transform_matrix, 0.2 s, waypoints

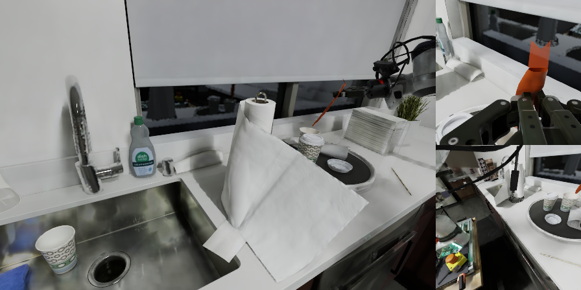R 764 -244 301, 57 78 -24, 81 -59 -1, 10. Camera 142 559 438, 84 -37 -40, -39 -92 4
matrix: 0.144 0.807 0.573 0.764 0.187 -0.591 0.785 -0.244 0.972 -0.005 -0.236 0.301; gripper: 0.010

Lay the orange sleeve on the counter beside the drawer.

matrix: 0.138 0.815 0.563 0.759 0.173 -0.580 0.796 -0.246 0.975 -0.013 -0.221 0.300; gripper: 0.000
